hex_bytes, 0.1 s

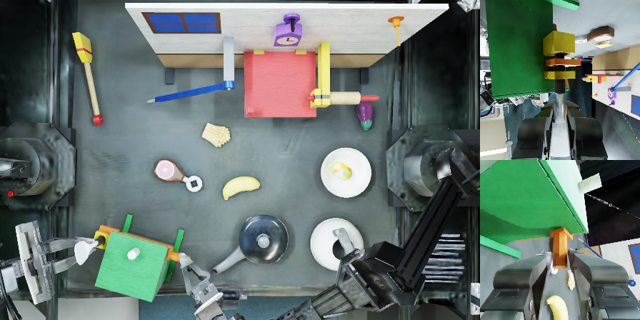R -102 754 -196, -59 30 75, 12 -88 45, 17. L -284 708 -157, 95 23 22, -22 -2 98, 8. Camera 868, 2 100 2, 100 -2 0

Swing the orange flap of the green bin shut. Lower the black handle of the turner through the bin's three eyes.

800800800800800800FFF8237FE805800800800FFF
